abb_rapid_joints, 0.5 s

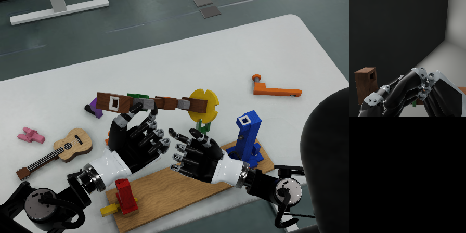R joints 29 -12 24 85 14 15 15, 370 56 244, 46 26 85, 56 66 -50, 44, tips -47 117 180, -50 181 196, -52 124 145, -72 130 134, -91 136 124. L joints -52 50 -8 -96 -69 -33 20, 397 117 314, 58 -34 74, 33 -73 -60, 27, tips 51 112 185, 55 176 196, 55 125 144, 76 130 135, 96 133 126. Camera -14 172 858, 56 -15 -82, -26 -97 0
T_ROB_R: MoveAbsJ [29.4,-12.3,24.2,84.6,14.4,14.7,15.3], vmax, fine, tool0;
T_ROB_R: g_MoveTo 43.8;
T_ROB_R: Set_thumb [-46.6,116.9,180.4];
T_ROB_R: Set_index [-50.1,181.0,196.5];
T_ROB_R: Set_middle [-52.4,124.5,144.9];
T_ROB_R: Set_ring [-71.6,130.1,133.8];
T_ROB_R: Set_little [-90.9,136.1,123.7];
T_ROB_L: MoveAbsJ [-51.8,50.3,-7.7,-95.6,-69.0,-32.6,19.8], vmax, fine, tool0;
T_ROB_L: g_MoveTo 27.3;
T_ROB_L: Set_thumb [51.4,111.6,185.5];
T_ROB_L: Set_index [54.9,175.7,196.3];
T_ROB_L: Set_middle [55.0,125.0,144.0];
T_ROB_L: Set_ring [75.9,129.7,135.3];
T_ROB_L: Set_little [96.2,133.3,126.4];

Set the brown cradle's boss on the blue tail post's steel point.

T_ROB_R: MoveAbsJ [28.9,-5.2,24.2,74.1,14.8,20.4,16.7], vmax, fine, tool0;
T_ROB_R: g_MoveTo 41.2;
T_ROB_R: Set_thumb [-46.6,116.8,180.5];
T_ROB_R: Set_index [-50.1,181.2,196.5];
T_ROB_L: g_MoveTo 0.0;
T_ROB_L: Set_thumb [51.4,111.1,185.5];
